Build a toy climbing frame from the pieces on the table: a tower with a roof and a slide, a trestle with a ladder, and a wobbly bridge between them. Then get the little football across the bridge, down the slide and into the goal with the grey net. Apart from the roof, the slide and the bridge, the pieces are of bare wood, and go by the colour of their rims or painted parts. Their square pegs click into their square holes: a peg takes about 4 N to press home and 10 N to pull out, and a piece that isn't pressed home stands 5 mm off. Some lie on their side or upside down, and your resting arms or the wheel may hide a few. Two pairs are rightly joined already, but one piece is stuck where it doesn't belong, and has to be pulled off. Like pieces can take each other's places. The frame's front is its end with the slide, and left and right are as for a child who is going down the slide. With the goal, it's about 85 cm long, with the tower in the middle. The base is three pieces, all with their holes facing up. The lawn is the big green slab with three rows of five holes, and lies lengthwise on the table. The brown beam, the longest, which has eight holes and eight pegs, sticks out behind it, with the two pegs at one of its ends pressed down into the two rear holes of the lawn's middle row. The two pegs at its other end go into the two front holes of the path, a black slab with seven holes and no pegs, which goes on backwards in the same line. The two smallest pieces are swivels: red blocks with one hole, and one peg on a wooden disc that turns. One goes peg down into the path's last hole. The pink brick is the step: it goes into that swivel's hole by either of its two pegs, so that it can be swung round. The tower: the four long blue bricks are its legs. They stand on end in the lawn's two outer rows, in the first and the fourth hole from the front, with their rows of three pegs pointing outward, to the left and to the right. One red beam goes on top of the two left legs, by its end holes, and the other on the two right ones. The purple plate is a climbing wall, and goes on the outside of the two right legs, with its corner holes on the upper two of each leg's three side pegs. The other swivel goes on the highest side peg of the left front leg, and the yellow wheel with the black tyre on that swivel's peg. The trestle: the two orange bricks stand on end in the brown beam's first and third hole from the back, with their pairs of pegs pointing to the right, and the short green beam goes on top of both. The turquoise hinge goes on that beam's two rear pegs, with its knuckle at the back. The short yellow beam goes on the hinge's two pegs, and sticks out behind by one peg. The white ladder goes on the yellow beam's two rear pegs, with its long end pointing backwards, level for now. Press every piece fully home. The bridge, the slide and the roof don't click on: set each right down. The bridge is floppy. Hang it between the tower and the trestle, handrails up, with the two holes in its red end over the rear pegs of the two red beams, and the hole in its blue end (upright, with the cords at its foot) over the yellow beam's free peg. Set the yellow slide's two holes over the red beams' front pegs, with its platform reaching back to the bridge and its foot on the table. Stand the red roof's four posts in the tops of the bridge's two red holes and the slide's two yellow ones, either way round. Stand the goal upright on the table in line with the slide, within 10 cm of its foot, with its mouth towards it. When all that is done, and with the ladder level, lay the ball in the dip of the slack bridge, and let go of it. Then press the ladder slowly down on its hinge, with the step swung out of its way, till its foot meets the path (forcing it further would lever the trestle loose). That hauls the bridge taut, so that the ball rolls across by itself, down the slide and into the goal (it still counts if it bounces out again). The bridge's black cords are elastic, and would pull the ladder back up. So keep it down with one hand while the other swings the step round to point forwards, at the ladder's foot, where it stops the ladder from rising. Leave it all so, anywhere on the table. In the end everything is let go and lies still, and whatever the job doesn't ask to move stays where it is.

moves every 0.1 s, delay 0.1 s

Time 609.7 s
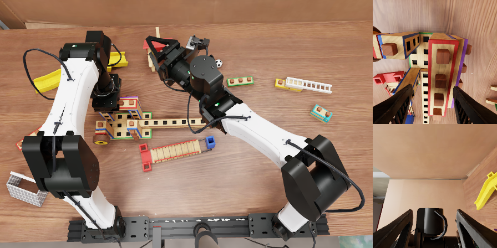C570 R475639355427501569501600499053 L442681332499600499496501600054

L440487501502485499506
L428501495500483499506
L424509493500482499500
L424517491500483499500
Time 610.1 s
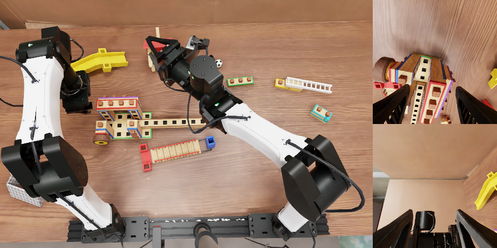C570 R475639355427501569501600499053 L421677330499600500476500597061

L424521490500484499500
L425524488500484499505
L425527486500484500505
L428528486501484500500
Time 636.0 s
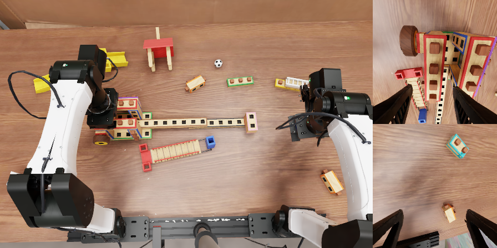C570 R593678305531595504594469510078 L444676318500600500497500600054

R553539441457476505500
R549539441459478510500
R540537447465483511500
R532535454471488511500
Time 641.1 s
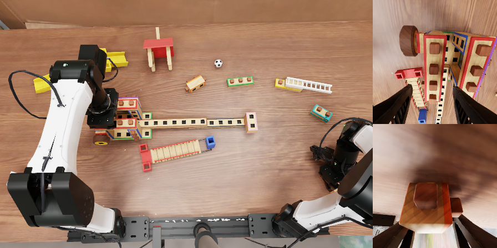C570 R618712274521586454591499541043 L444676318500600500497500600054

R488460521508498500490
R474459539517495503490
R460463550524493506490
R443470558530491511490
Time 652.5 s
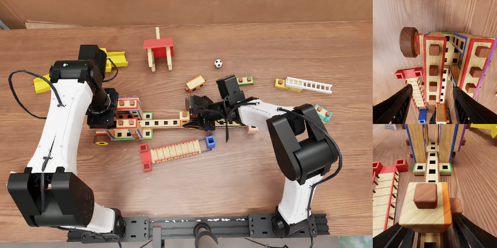C570 R496705330413549499498500600043 L444676318500600500497500600054

R499497500
R499497500
R499497500
R499497500
R499497500
R499497500
R499497500
R499497500
R499497500
R499497500
R499497500
R499497501
R499499500
R499501499
R498501499500499500490
R497501499
R497501499
R498501500
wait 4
R499500501501499500523
R499500501501499500523
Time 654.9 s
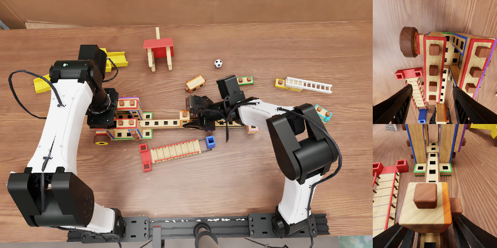C570 R496705329413548498498501600044 L444676318500600500497500600054

R499501501501499500519
R502507500501501497500
R503510501500502496500
R503510501500502496500
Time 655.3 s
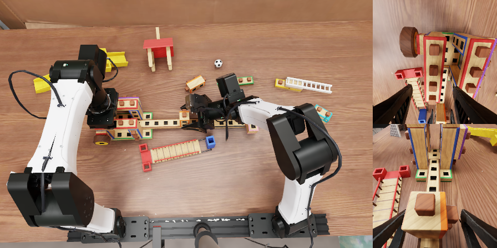C570 R495703330411545496496500600064 L444676318500600500497500600054

R503507501501502496500
R503503501502502497500
R506496501502501498500
R510490502
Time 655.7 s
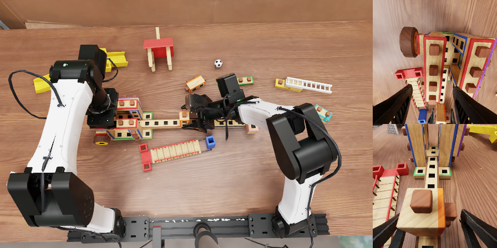C570 R496704330412547497497500600064 L444676318500600500497500600054

R515481502
R518471505504501500500
R517465508507501502500
R513464509508500503500
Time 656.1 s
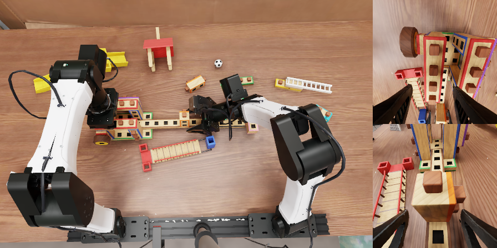C570 R501703328414551495498506600064 L444676318500600500497500600054

R506472507507499503500
R502478505506499503500
R500481504506499503500
R500481504505499503500
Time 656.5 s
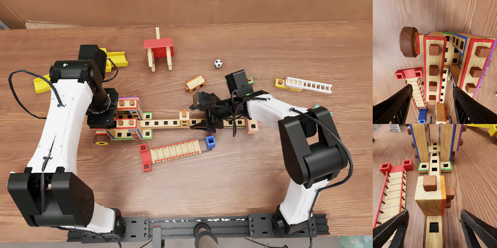C570 R503701329414551496498504600064 L444676318500600500497500600054

R501481504505499503500
R500481504505500503500
R500484503504500503500
R500490502503500502500
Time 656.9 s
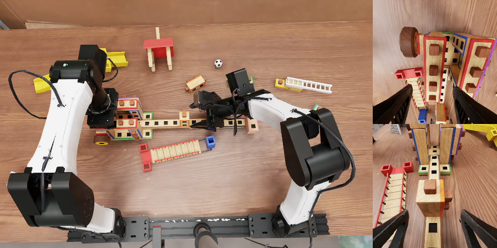C570 R503697330413549497497501600064 L444676318500600500497500600054

R500497501
R500500501
hold
hold
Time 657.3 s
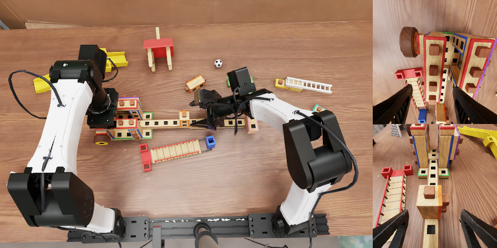C570 R502696330413548498497500600064 L444676318500600500497500600054

hold
R509496502499504498500 L505498505501506499500
R517492503499507495500 L510496511503512497500
R537483507499516490500 L520493521508527495500
R553480509499524484500 L531491528511540493500
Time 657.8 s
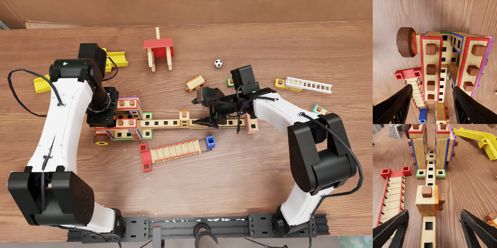C570 R506692331413549502501498600064 L445676320500600501502499600054

R569482510497532480500 L539491534515552492505
R578488510495536478500 L541492535516558493505
R584496509493539477500 L542494533517562495500
R587500507493541477500 L543495533519563496500
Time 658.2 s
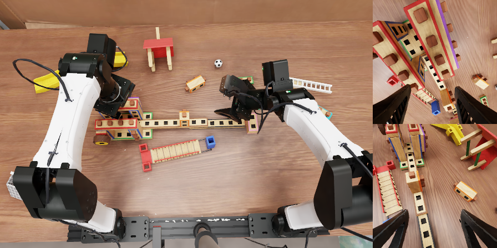C570 R526680335426561528531494595064 L454674330509599514546484587058

R589502504493543478500 L543498532521564498500
R591503501492544478500 L544499530523564499500
R593506497492545479500 L544502528525563501505
R594507495493546480500 L545504526526563502505
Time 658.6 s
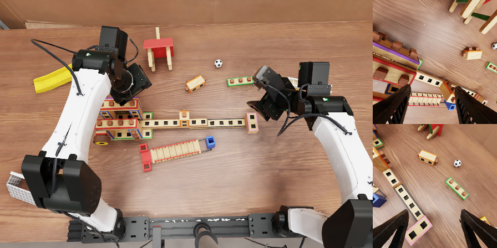C570 R553674337457574552565486574064 L465674342523594526586468541059

R592508492494544480500 L545510523527562504500
R588511489494542481500 L545518520527561506500
R570515487494534484500 L546527517528560507500
R554517487494527487500 L546534515529559507500
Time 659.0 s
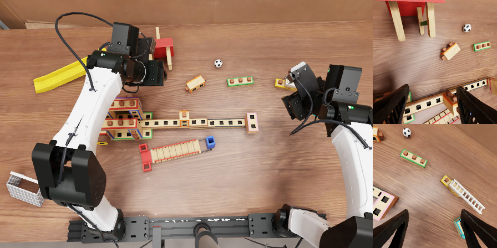C570 R582672336499579561588471539064 L479676356539584539591472469062

R533516489495517491500 L545543512528554507500
R520514492495511494500 L544549509527549506500
R512513493496507496500 L538552504520539503500
R509512494496505497500 L533551499514530501500
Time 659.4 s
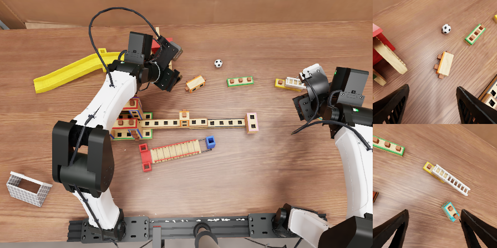C570 R588673335509579560590467530064 L490687364551575543571492430062

R507513494496505498500 L526544496507520500500
R507513494496504498500 L522537495503514499500
R505510495497503499500 L518526494501509499500
R503507497498502499500 L514520493500507498500
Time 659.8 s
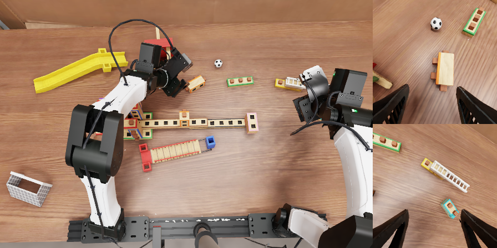C570 R590675334513580558590466528064 L496701366557572540557501418062

R502504499 L511513492499505498500
R501503500 L509510492499505498500
R500502500 L509508491499505498500
R499502500 L509508491499505498500
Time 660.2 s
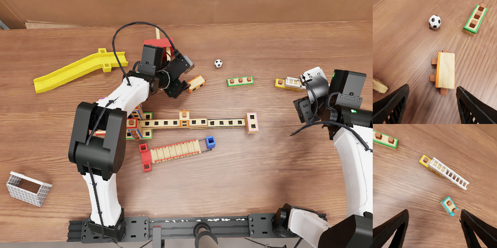C570 R590675333514581557590465527064 L497702367557572541557502418062

R499502500 L509508491499505498500
L509508491499505498500
L507507492499504499500
L504504495
L502501498
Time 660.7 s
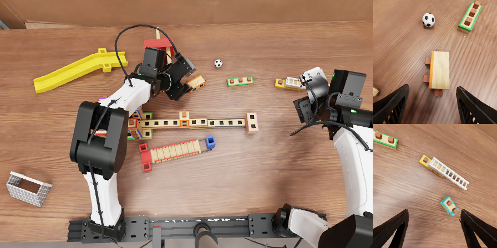C570 R590675333514581557590465527064 L499704365559571538554500416062

hold
hold
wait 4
L501502501
L502504501
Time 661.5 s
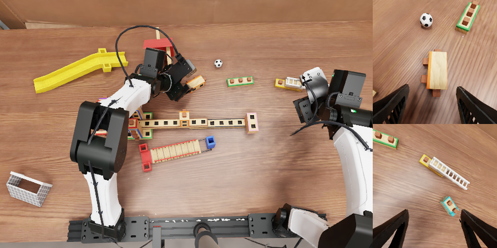C570 R590676333514581557590466527064 L499704364560571538553500415062

L504509503
L505514504
L506518505
L507518506499499500500
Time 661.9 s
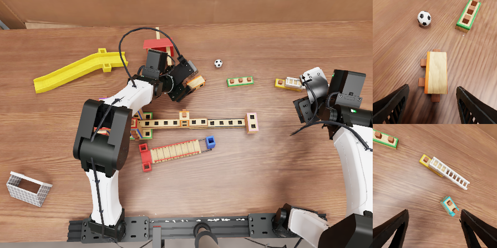C570 R590676333514581557590466527064 L501707365560571537552500415062

L506514507
L505510509
L504503510
L503498511
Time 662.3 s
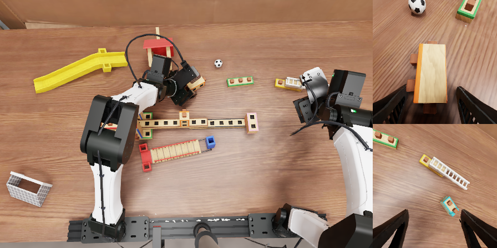C570 R590676333514581557590466527064 L503714364561572535551498414062

L502495511
L501495510
L501495510
L501495510
L501495510
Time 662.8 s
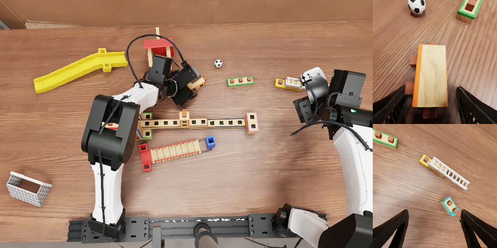C570 R590676333514581557590466527064 L503715365561571535551498414062

L500495508
L499496506501499500460
L499496504501499500460
L499498502500500500460
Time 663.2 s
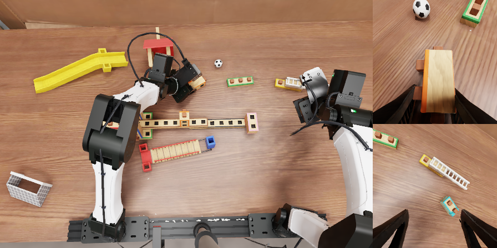C570 R590676333514581557590466527064 L504714367560571537552500415042

L499499501500500500460
L499499500500500500460
hold
hold
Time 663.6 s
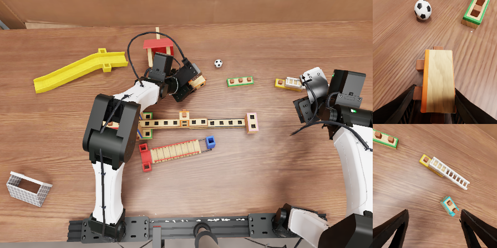C570 R590676333514581557590466527064 L504714367560571537553500415043

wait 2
L500497500
L500495501501500500490
R491494503499498504500 L497485502
R481488505499496509500 L493475501502499499490
R462471514499494520500 L492456496503500497490
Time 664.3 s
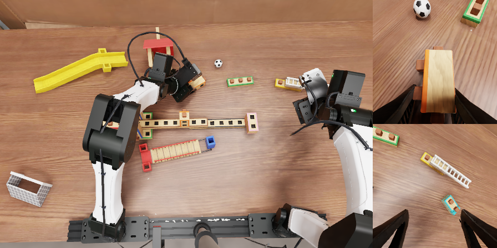C570 R590677332513583554590468528064 L503714366560572536553499415043

R443455523500492530500 L493437492506502494490
R425448528499492539506 L497414487512505487490
R415449526496492546506 L501405480515509481490
R408452522490493550506 L505407469517514477490
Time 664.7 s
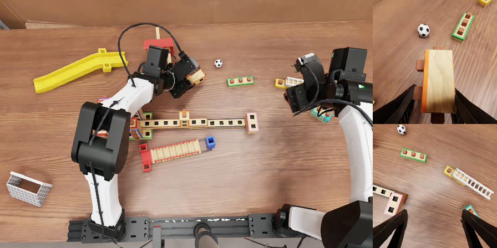C570 R575666337486587548594495535068 L503697364564566539551501414043

R405453519485493553500 L508411462518517474490
R403456516481493553500 L508425455517520475490
R403458513477493553500 L507435451516521477490
R411465508477492548500 L504457457511518483490
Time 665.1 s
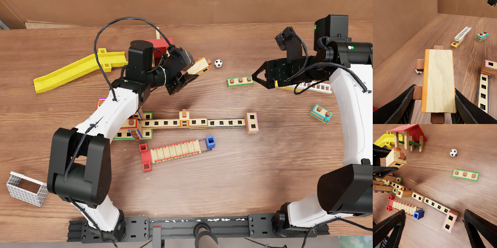C570 R544656345439574528578551535072 L505667355585535539537512408043

R420470505478492543500 L502473465507515488490
R438479501484493531500 L500486477503510493490
R450484500490495523500 L498492484501506496490
R466486499496497514500 L496492489501503497490
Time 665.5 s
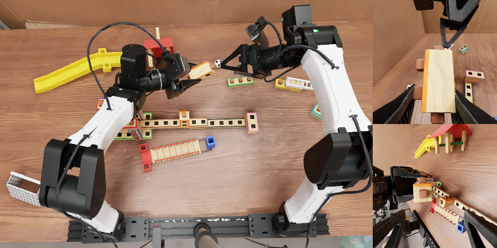C570 R524653348417554512555579527072 L507662349592525530528514405043

R476491496496498509500 L495493491501501498490
R486497494495499506500 L495493492
R491497494496499505500 L495493493
R493496494498498504500 L497493495
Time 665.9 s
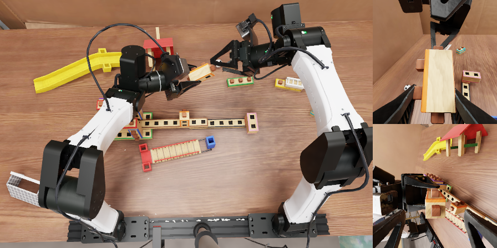C570 R520652349414551511552582525072 L507662347592525530527513405043

R493495495499498504500 L498496497
R493495495500498503500 L499500498
R494495495500498503500
R495495495500498503500
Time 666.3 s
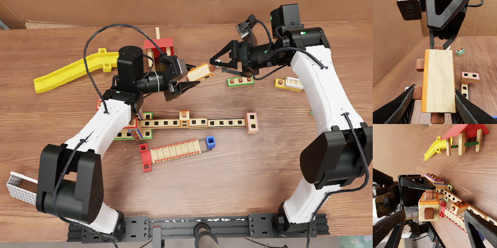C570 R519652348414549510550583524072 L506660346593523530527514405043

R497495496
R498496498
R499496498
R500497499
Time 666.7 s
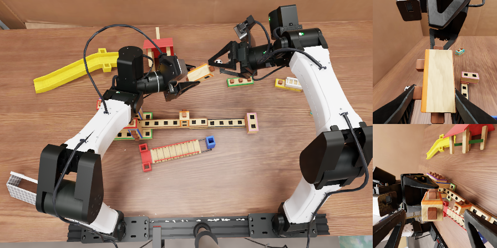C570 R518652347413548508548584524072 L506660346593523530527514405043

R500497499
R500497499
R500497499
R501497499
R501497499
hold
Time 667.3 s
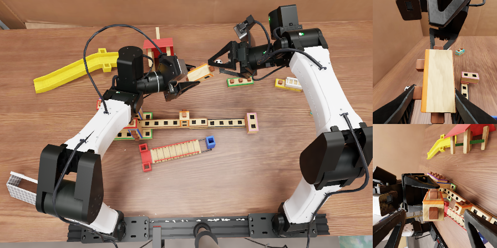C570 R518651347412547509548584525072 L506660346593523530527514405043

hold
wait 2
R498502501
R496504501
R491506502
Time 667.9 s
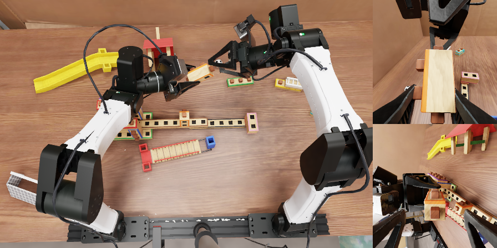C570 R518651347412547509548584525072 L506660346593523530527514405043

R487509501498499500500
R484510501
R483512503
R485514503497501499500
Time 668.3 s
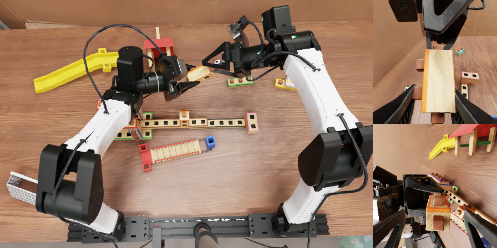C570 R513652347411546508546584528072 L506660346593523530527514405043

R487516503496502498500
R492515503496502498500
R495512503496502498500
R498510504497502498500
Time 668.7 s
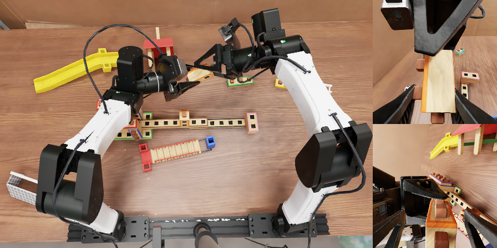C570 R509654347411545507545585528072 L506660346593523530527514405043

R499509504498502498500
R500510504498502497500
R500509503498502497500
R500509503499501498500
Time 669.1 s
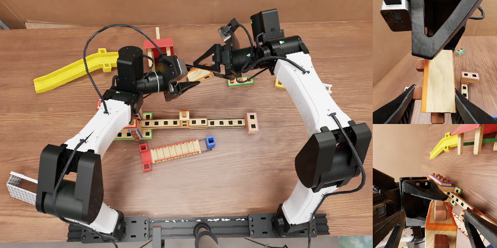C570 R508654348411545508546585526072 L506660346593523530527514405043

R500508503
R501507503499501498460
R500506502499501499460
R500505502499501499460
